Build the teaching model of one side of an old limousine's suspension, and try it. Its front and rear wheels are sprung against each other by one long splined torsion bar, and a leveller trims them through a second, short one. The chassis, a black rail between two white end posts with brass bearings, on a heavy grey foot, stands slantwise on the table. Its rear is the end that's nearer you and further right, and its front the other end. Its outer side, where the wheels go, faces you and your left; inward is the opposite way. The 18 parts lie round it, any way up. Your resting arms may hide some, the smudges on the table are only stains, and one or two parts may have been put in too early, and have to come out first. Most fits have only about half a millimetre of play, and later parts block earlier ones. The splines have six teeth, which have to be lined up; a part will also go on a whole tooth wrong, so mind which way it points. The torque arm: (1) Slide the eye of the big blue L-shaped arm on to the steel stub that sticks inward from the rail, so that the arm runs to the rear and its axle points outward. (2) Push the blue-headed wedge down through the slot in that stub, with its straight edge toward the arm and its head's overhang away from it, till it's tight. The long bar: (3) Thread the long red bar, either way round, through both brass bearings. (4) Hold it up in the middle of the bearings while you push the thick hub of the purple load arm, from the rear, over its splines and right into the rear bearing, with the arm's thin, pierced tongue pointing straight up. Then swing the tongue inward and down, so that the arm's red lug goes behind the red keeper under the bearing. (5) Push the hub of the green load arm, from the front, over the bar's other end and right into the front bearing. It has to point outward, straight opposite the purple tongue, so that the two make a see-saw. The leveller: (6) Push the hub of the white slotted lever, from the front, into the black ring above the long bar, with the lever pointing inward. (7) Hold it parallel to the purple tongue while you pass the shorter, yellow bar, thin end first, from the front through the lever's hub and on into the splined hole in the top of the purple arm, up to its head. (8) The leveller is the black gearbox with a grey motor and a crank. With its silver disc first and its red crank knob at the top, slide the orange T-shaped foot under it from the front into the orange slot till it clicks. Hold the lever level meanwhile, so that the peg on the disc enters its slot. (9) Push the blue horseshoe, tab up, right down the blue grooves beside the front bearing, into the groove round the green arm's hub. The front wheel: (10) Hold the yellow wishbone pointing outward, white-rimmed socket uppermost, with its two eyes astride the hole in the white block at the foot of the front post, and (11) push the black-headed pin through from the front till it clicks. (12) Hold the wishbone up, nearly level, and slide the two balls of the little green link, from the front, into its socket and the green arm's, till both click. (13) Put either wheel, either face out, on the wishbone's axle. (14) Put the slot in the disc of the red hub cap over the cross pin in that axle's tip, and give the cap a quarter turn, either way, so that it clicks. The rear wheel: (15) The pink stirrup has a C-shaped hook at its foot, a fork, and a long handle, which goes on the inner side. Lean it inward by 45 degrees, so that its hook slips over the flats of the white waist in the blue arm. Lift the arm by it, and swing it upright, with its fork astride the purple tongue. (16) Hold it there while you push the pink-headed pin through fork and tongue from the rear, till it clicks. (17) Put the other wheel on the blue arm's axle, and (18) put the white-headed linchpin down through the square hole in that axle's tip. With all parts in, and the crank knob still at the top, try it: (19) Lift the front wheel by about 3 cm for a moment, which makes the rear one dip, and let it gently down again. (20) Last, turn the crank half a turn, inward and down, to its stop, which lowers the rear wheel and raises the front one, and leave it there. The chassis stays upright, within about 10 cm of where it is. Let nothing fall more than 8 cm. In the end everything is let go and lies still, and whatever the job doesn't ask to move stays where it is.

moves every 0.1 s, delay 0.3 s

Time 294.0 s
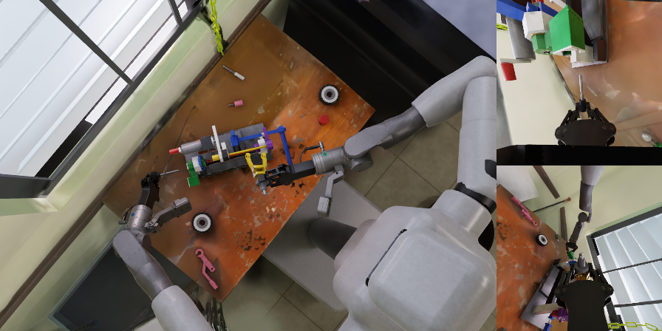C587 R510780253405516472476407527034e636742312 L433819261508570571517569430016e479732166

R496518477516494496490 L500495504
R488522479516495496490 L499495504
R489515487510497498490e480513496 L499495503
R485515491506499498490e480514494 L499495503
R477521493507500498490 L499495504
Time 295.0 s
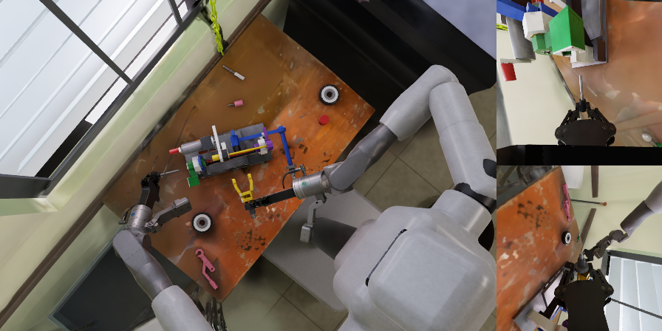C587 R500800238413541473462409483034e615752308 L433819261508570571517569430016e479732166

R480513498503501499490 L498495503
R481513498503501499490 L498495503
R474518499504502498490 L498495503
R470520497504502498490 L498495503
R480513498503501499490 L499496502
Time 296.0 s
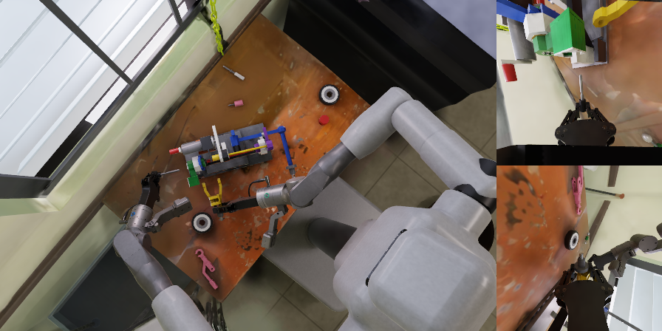C587 R476817236414548483457414474034e593759296 L433819261508570571517569430016e479732166

R488506511501501499490 L499496503
R488505514 L499496503
R491503509 L499496503
R494501510 L499496503
R496500509 L499496503
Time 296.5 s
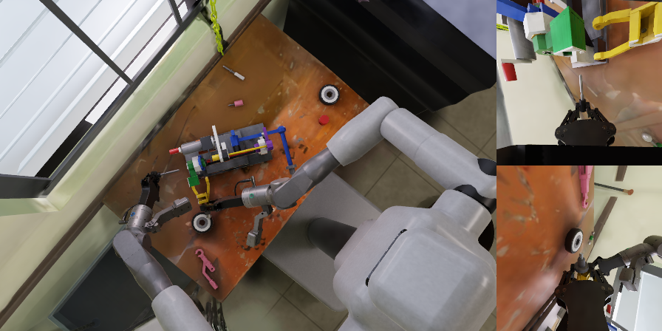C587 R468822238415550486455415472034e587760292 L433819261508570571517569430016e479732166

R497499509 L499496502
R498500510 L499497502
R498500510 L500498501
R497500510
R498499507
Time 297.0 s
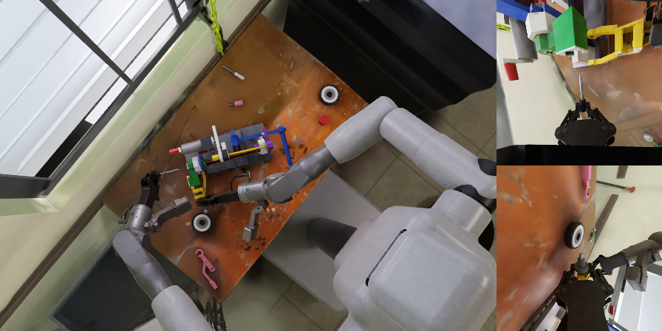C587 R466822242415550486455415472034e586759292 L433818262508569572517570430016e479732166

R499499504 L498498500
R500500502 L498498500
hold
hold
hold
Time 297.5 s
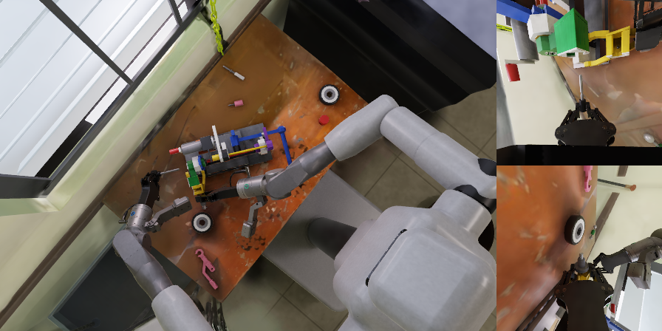C587 R466822244415550486455415472034e586759293 L433818262508569572517570431016e478732166

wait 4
R500499502501500499490
R500499503
hold
hold
R500500501
R499500503
R499500505
R498500507
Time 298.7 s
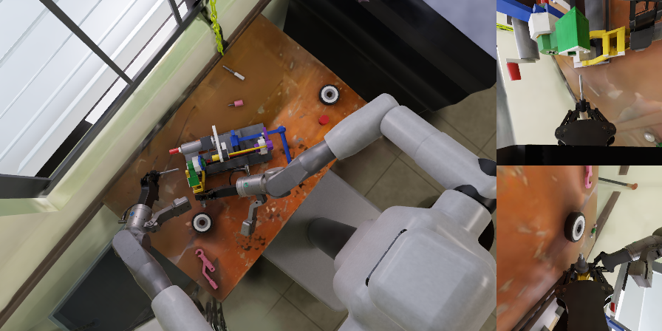C587 R466822246415551486454416471034e586758293 L433818262508569572517570431016e478732166

R498500505
R499499503
hold
hold
R499500502 L503500501
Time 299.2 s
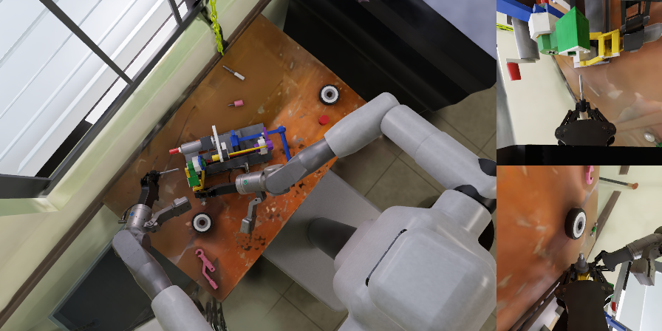C587 R465822247415551486454416471034e587758294 L433818262508569572517570431016e478732166

R498500505 L505500501
R498500507 L507501502
R498500508 L507501502
R499500505 L505501501
R499500503 L503500500
hold
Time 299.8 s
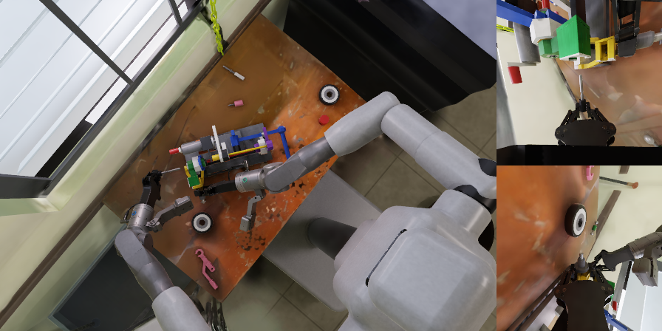C587 R465822249415551486454416471034e587757294 L435818263508569572517570431016e478731165

hold
hold
hold
hold
hold
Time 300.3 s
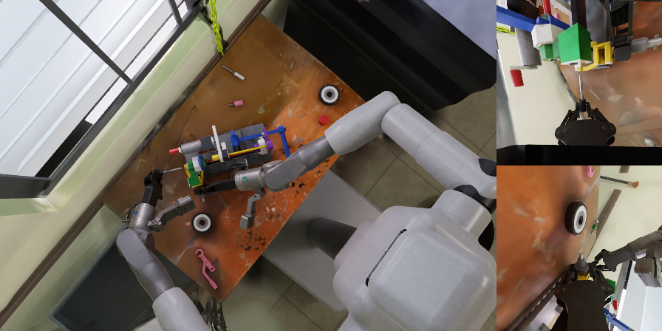C587 R465822250415551487454416471034e587757295 L435818263508569572517570431016e478731164

R500499499 L501501500500499501490
L503501500499497502490
L503500500
L503499500
L502500500
L504500501
L506500501
L506500501
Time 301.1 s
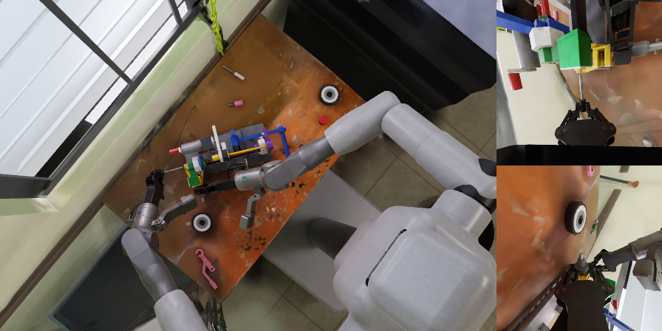C587 R465822250415551487454416471034e587757295 L436818263505570572518570431016e478730162

L503501500
hold
hold
hold
L502500500
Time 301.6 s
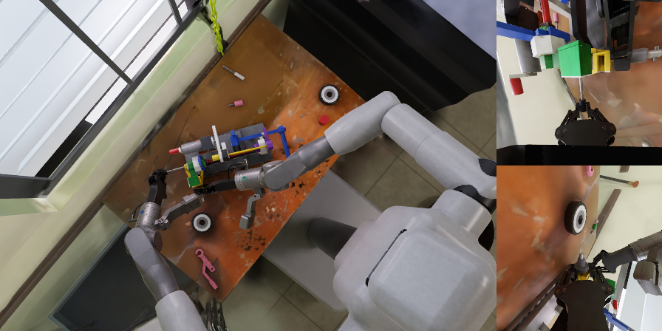C587 R465822250415551487454416471034e587757295 L438818263505570572518570431016e478730161

L504501501
L505500502
L505500501
L505500501
L504500501
L503500501
L502500501
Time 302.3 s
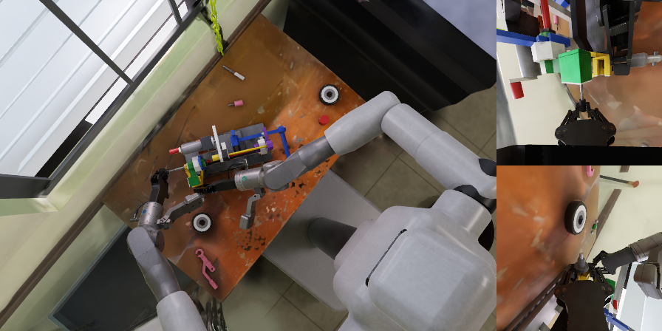C587 R465822250415551487454416471034e587757295 L440818263505570571518570431016e478730161

L502500501
L502500501
L502500501
L502501501
L502501501
L502500501
L502500501
L502500501
L502501501
L502501501
hold
L504501501
L507501503500501499490
L507500502
L506500502
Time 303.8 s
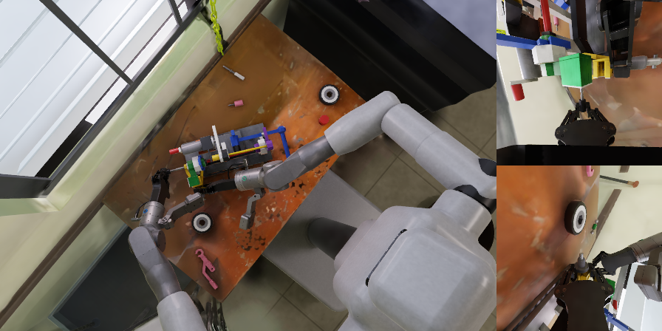C587 R465822250415551487454416471034e587757295 L441818264505570571518570431016e478729160

L507500502
L506500501
L507500502
L506500502
L505500501
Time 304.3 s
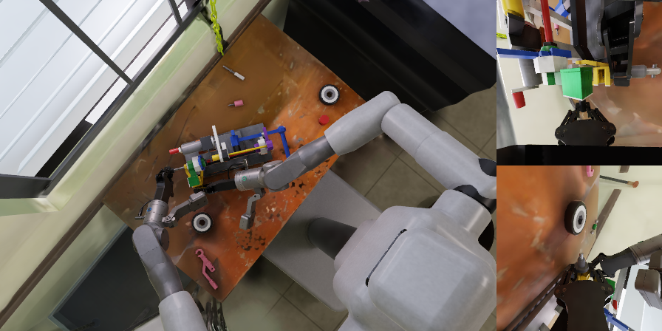C587 R465822250415551487454416471034e587757295 L444818265506570571518570430016e478729160

L506500502
L504500501
L502500500
hold
hold
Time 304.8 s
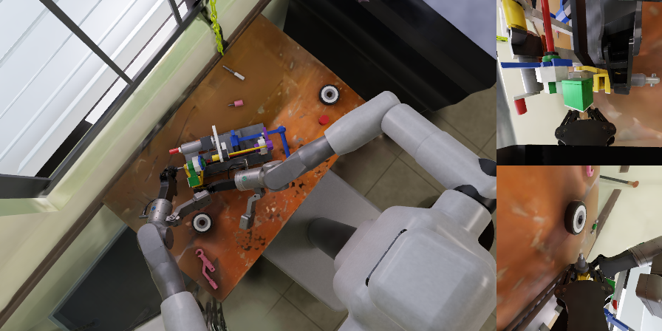C587 R465822250415551487454416471034e587757295 L446818265506570571518570430016e478729159

L502500500
L504500501
L505500501
L504500501
L504500501
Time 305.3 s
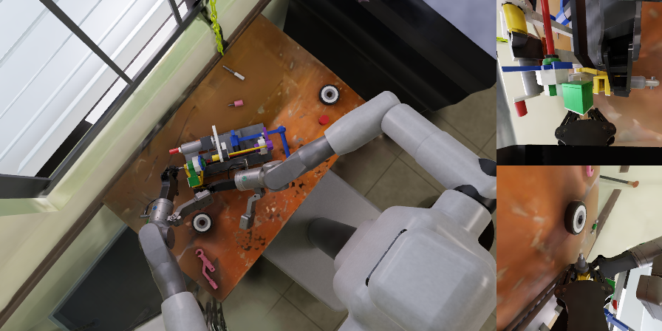C587 R465822250415551487454416471034e587757295 L447818266506570571518570430016e478729159

L505500501
L503500501
hold
hold
hold
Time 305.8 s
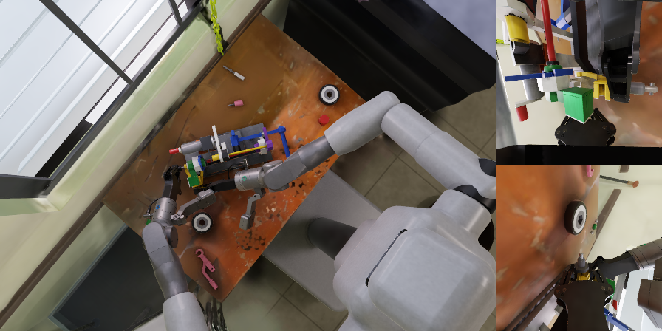C587 R465822250415551487454416471034e587757295 L449818266506570571518570430016e478729158

L503500501
L506500502
L508500502
L508500502
L507501502
L505501502
L503500501
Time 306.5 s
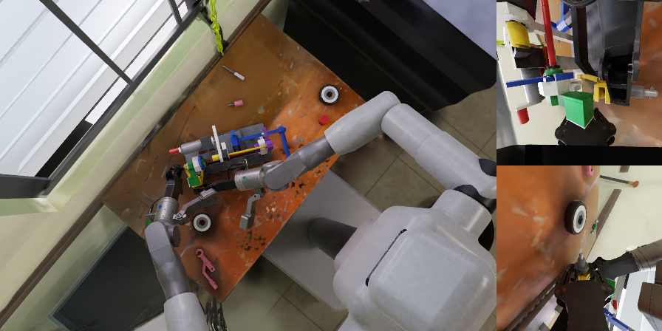C587 R465822250415551487454416471034e587757295 L451818266505570571518570430016e478729158

L503500501
L503501501
L503501501
L503500501
L503500501
L503501501
L503501501
L503500501
L503500501
L503501501
L503501501501501499515
L503500501501501499515
L502501501500501500512
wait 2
